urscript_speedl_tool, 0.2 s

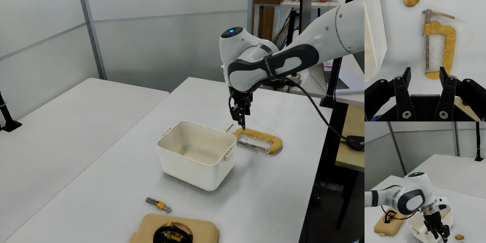R 182 624 945, 16 98 14, 53 -20 82, 55. Camera 787, -4 55 83, 100 7 0

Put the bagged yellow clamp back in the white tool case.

speedl(in_tool([-0.024, 0.104, 0.087, -0.13, 0.01, 0.03]), a=5)
rq_move(96)
